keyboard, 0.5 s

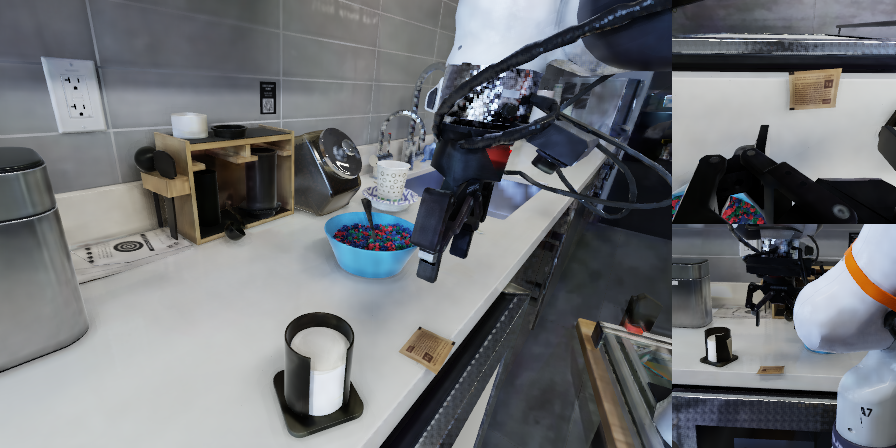R 139 200 357, -5 100 -3, -65 -5 -76, 88. Camera 311, 2 39 92, 100 -6 0

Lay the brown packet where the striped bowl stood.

> a4 f6 s10 i2 q3 l1
